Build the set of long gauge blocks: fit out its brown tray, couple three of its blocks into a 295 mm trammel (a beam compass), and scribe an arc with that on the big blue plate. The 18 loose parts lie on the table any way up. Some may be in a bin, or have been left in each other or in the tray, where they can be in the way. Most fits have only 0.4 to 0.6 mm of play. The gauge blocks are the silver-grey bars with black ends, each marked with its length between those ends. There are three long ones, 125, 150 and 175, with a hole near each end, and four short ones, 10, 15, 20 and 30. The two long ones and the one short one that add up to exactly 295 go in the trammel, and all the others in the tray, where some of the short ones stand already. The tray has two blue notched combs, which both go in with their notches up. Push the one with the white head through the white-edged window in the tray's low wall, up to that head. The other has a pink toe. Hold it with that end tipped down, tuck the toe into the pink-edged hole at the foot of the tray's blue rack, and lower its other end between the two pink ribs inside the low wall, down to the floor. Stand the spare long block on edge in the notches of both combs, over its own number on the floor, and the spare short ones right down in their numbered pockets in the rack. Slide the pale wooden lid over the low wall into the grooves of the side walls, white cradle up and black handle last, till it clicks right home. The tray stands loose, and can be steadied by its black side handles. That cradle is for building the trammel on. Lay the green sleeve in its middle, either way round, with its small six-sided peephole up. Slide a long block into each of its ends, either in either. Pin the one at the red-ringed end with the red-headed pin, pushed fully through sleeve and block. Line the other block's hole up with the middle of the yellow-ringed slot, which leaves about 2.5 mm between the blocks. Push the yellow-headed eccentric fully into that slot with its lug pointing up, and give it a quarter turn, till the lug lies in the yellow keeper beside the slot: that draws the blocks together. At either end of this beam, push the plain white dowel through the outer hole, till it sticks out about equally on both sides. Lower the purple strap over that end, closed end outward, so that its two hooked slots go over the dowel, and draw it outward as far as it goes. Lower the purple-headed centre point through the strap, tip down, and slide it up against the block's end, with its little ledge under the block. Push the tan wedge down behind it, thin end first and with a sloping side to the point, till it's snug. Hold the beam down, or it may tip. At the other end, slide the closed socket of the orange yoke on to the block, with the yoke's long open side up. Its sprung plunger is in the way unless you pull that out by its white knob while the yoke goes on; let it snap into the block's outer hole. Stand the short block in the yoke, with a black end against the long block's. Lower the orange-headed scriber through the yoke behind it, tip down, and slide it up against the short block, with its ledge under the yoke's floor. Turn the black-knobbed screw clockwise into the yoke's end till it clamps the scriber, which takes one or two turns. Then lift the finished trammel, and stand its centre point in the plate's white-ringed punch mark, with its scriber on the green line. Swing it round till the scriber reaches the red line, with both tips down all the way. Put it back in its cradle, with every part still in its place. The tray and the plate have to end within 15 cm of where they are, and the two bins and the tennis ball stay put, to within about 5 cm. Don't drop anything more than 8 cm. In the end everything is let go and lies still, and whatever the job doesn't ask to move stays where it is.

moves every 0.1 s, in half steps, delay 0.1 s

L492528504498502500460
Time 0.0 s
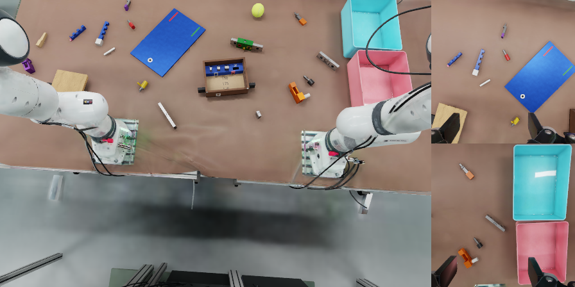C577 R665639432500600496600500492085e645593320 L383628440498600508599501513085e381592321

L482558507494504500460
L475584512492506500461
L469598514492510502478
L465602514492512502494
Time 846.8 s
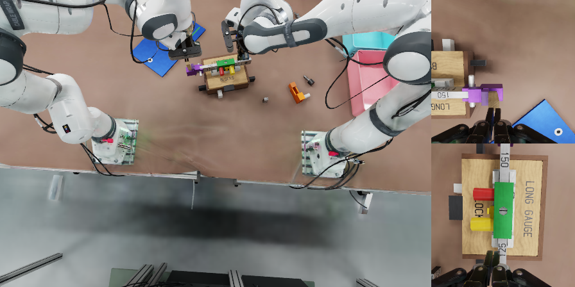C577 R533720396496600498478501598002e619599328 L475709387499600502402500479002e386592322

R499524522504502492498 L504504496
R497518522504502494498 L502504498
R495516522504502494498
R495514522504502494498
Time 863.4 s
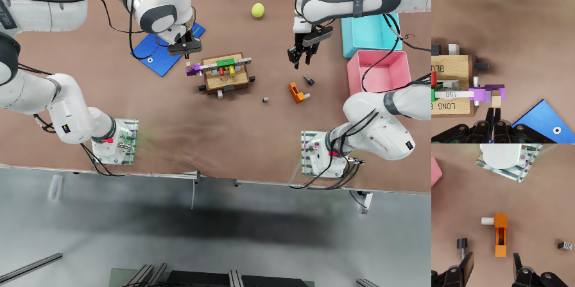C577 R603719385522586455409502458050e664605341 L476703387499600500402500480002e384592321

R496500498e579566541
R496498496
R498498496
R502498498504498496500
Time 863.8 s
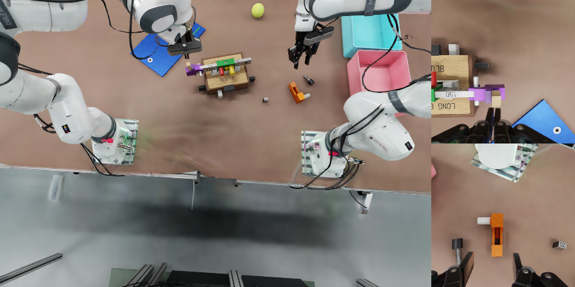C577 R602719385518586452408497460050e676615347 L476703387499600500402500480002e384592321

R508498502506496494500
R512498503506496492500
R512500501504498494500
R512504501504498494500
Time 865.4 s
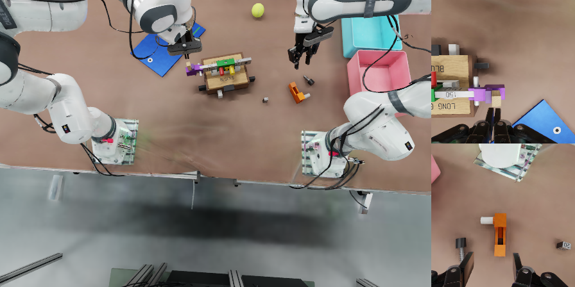C577 R603719385521587455409501458050e676614347 L476703387499600500402500480002e384592321

R496500498
R496500498
R496530496498502502500
R496558496
R496562496496502502500
R496574498e515550545
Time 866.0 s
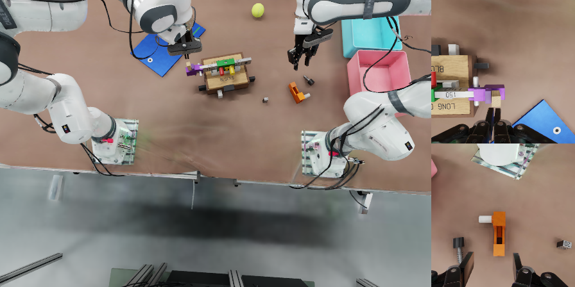C577 R604723385520587454409500459050e676615348 L476703387499600500402499480002e384592321

R492572500e517558551
R486572501
R482554497
R482548495
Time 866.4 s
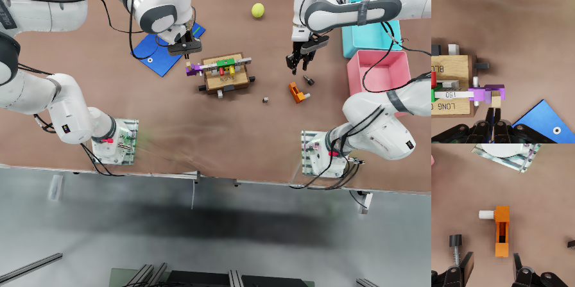C577 R605732385521586454409499458050e676618352 L476703387499600500402499480002e384592321

R484542497
R486538499
R488536499e512542529
R488534499e512542529
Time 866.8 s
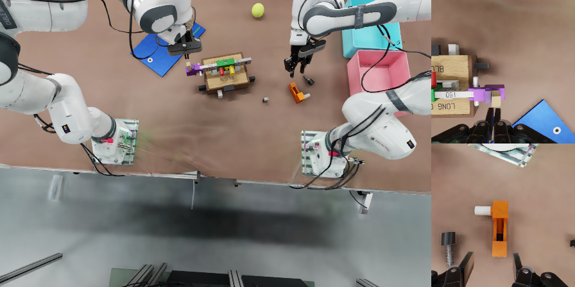C577 R604738385520586453409498458050e678622355 L476703387499600500402499480002e384592321

R486532499
R486530497
R486530497
R486526499
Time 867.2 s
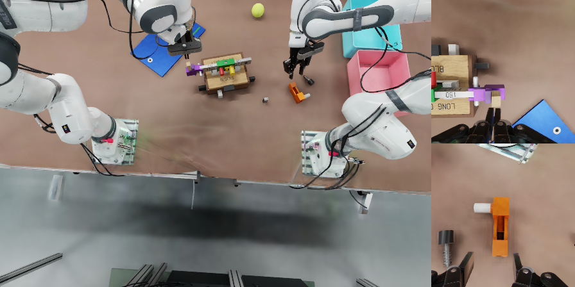C577 R605741384520586453409498458050e678625356 L476703387499600500402499480002e384592321

R486520499
R486516499
R488512501
R488510501
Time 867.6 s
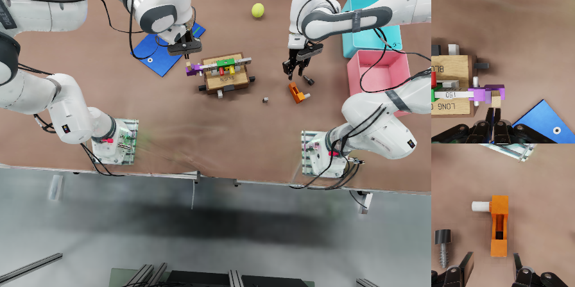C577 R604743384519586453409497458050e679626357 L476703387499600500402499480002e384592321

R488510501
R488510501
R488510501
R492506500
R496502502
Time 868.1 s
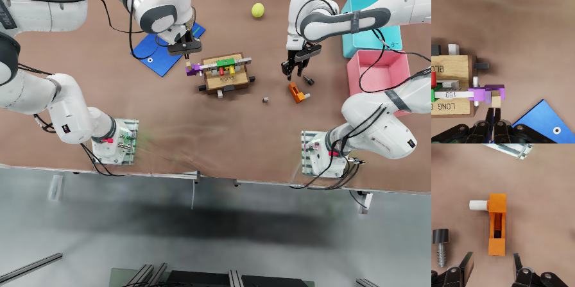C577 R603744384520586454409499459050e679627358 L476703387499600500402499480002e384592321

R500498504
R502496506
R504496504
R506496502
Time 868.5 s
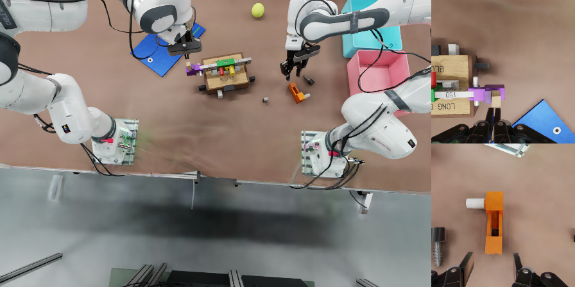C577 R602744384519586454409498460050e679629359 L476703387499600500402499480002e384592321

R504496500
R504498498
hold
hold
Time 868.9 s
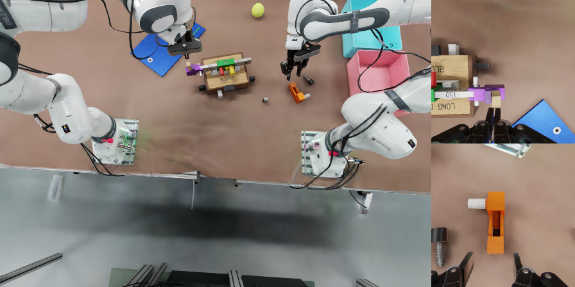C577 R603744384519586453409499460050e679629359 L476703387499600500402499480002e384592321

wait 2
R503518490
R507532482
R509538477
R506544474
R502544474
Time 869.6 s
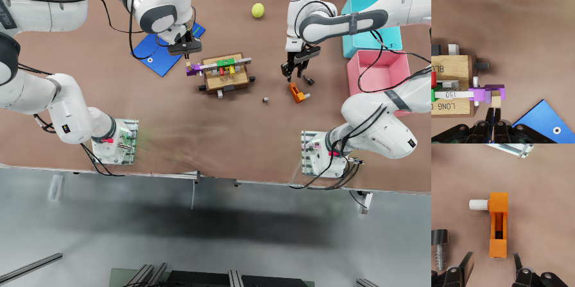C577 R604747383521586453409500458050e679629360 L476703387499600500402499480002e384592321

R499540476
R497536478
R495526482
R495524482
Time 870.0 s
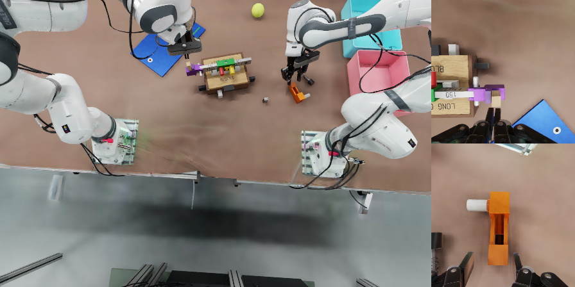C577 R606751381522585453409499458050e679631360 L476703387499600500402499480002e384592321

R495524484
R497526482
R497528482
R495524482
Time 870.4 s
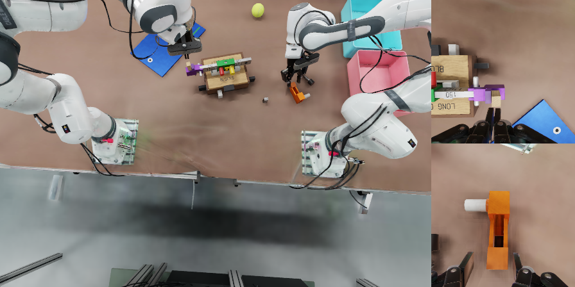C577 R606753380522586453409500458050e680631360 L476703387499600500402499480002e384592321

R493518486
R493514488
R493510490
R493510490
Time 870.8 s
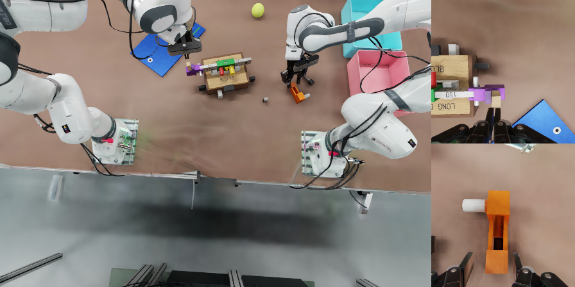C577 R606755379521585453409499458050e680632361 L476703387499600500402499480002e384592321

R493510490
R495508490
R498506494
hold
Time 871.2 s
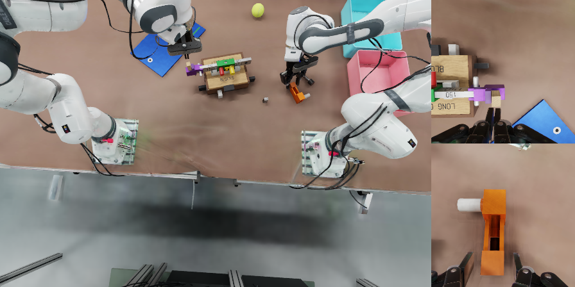C577 R605756378520586453409499459050e680632361 L476703387499600500402499480002e384592321

hold
hold
hold
hold
R502498500498500500460
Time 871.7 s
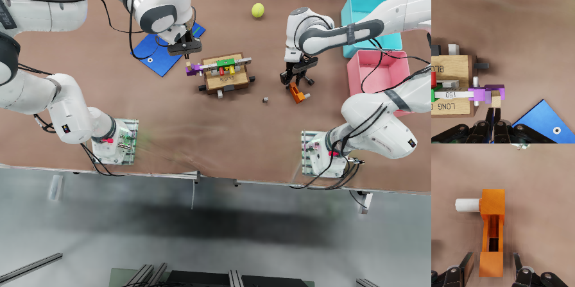C577 R605756378520586453409499459050e680632361 L476703387499600500402499480002e384592321

R500498500498498500460
R500498500498498500460
R500498500498498500467
R500498500498498500474
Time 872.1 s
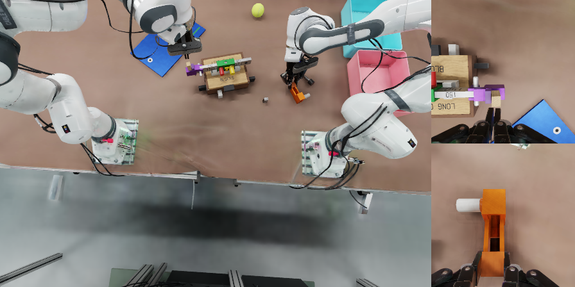C577 R605756378520586453409499459027e681632360 L476703387499600500402499480002e384592321

R500498500498498500474
R500498500498498500474
hold
hold
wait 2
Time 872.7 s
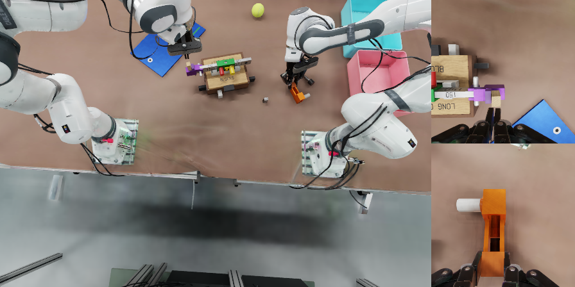C577 R605756378520586453409499459027e681632361 L476703387499600500402499480002e384592321

hold
hold
hold
hold
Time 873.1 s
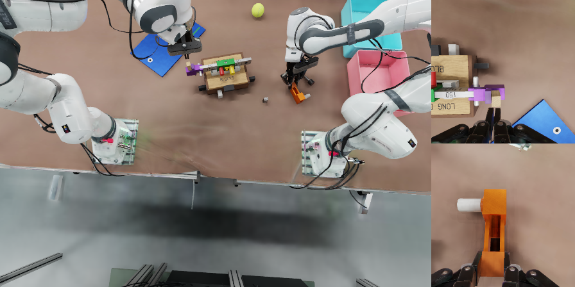C577 R606756378520586453409498458026e681632361 L476703387499600500402499480002e384592321

hold
hold
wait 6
R500472498 L514504499506484500540
R500442498 L528508498510468501540
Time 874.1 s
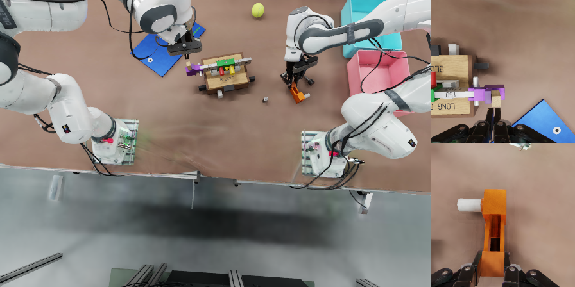C577 R605756378520586453409499458026e681632361 L476703387499600500402499480003e384592321

R492426504504512500490 L542512497516454501538
R491422511510522499490 L552516497520450501524
R489440519516536497490 L560520500522448499511
R491458521520546493490 L562526504522446499500
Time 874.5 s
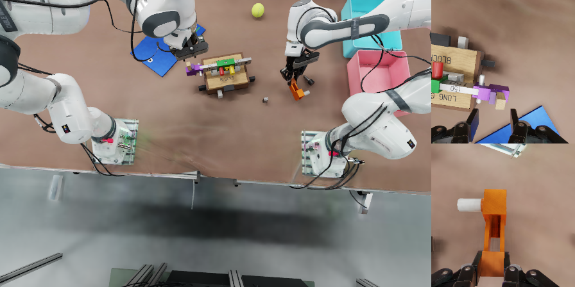C577 R602747380517587453407497463026e682630358 L479702385499600506408501461042e385592321

R485472519520552493490 L565528508522444499500
R479480517522556495490 L567528510520444497500
R477482515520558495490 L571526512520444495500
R477480513518558495490 L573524514522446495500
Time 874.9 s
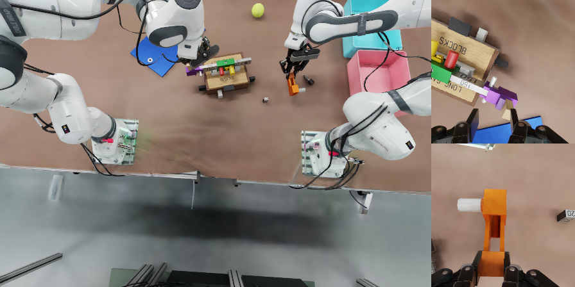C577 R598743385507590457401500486026e684627355 L485704383497599515422507438042e389592321

R479480515516560495490 L575524514522446493500
R479480517516560497490 L577524511522446493500
R479482517514560497490 L577526511521446491500
R481482517512560499490 L577526511521446489500
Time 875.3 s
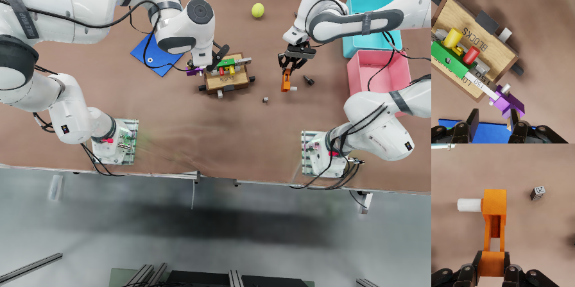C577 R592740389495593462401500514026e685624351 L491706383495597524441517421042e394593322

R479482517510560499490 L577528509521446489500
R479482517508562500490 L575528508521448487500
R477482519506562500490 L575526508521448487500
R477484519506562502490 L574526506523448487500
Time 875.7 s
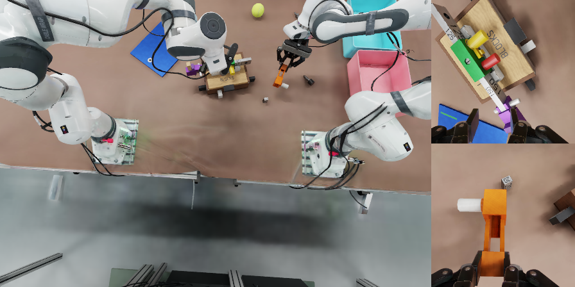C577 R587737393484593468409498541026e685622348 L498708383494594533465529411042e401595323

R477484519504560502490 L572526506523448485500
R479484519502560504490 L572526506523448485500
R479484519500560504490 L572528506523448483500
R479484521498562504490 L572528506523448483500
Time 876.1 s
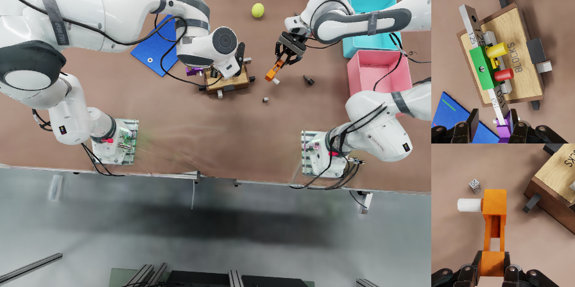C577 R582734397472593474424495564026e686620346 L505709383493591541491540409042e407597324

R477484521496562506490 L572528506523450481500
R477484523496562506490 L572528506523450481500
R477484523494560506490 L572530506523452479500
R479484523492560506490 L572530506525452478500
